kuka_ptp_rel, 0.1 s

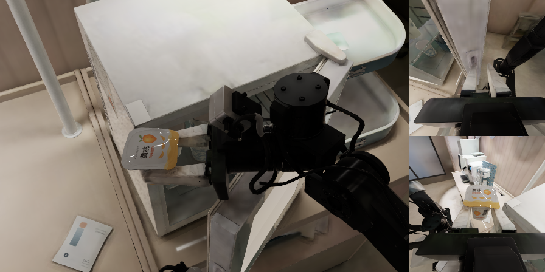R joints 15 88 -99 25 47 -9, 278 -112 505, 43 89 -15, 90 -44 -2, 41. L joints -70 111 -67 -21 -6 1, 157 -157 261, 23 -89 -40, -97 -25 -1, 25. Camera -7 -48 956, 52 -25 -82, -42 -91 1

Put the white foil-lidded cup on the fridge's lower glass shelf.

R: PTP_REL {A1 0.99, A2 0.66, A3 -0.61, A4 0.27, A5 1.81, A6 -0.53}
R: GRIP(30.6)
L: PTP_REL {A1 0.48, A2 -2.42, A3 2.14, A4 -0.40, A5 -0.22, A6 0.25}
L: GRIP(44.4)
